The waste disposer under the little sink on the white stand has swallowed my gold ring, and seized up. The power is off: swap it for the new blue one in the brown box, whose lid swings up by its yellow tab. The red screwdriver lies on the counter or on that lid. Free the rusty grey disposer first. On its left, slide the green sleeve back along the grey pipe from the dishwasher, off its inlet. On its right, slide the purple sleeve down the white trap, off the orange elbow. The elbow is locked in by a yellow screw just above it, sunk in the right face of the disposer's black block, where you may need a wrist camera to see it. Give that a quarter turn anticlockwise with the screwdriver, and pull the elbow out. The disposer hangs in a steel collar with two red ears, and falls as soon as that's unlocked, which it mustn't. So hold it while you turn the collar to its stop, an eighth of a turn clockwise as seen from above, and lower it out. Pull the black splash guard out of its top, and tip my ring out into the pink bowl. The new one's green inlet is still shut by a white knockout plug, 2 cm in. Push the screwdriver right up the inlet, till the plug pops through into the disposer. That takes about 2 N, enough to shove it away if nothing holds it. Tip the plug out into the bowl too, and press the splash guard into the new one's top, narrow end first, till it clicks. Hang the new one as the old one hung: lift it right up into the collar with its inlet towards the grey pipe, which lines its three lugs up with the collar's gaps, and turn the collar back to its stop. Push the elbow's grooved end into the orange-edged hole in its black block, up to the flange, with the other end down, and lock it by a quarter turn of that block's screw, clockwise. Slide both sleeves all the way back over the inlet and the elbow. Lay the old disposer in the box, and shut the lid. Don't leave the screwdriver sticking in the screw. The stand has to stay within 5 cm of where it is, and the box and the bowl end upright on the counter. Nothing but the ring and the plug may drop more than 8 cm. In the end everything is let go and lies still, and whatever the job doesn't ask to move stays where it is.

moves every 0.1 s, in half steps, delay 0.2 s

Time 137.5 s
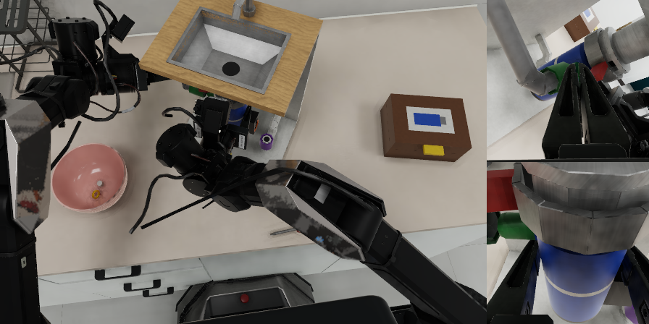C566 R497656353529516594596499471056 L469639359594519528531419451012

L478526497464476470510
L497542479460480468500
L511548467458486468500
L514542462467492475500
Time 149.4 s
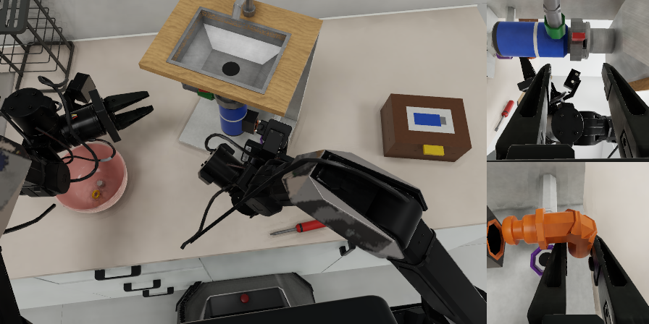C566 R521672342536540584591505458017 L457643345590503544502400503037

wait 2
R496504499504500503490
R494510497506500503490
R492512497506498501490
R496510497
R500506498
hold
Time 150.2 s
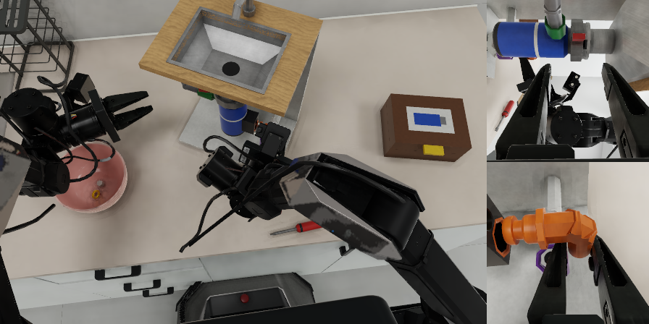C566 R519673342535538586591509459017 L457643345590503544502400503037

hold
R502506502
R501510504
R502510502
R502508500
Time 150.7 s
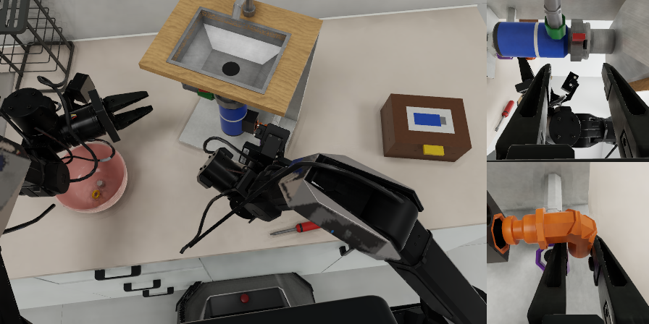C566 R519673342535537586591509460017 L457643345590503544502400503037

R502504500
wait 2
R497500504
R491500505
R489498506
R487498506
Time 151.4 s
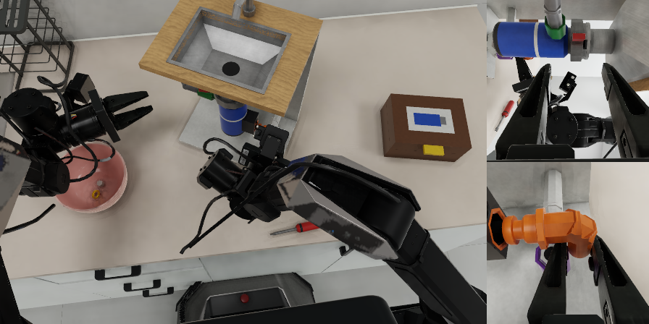C566 R519674342535537586591508459017 L457643345590503544502400503037

R487500506
R489500504
R490500502
R487500504
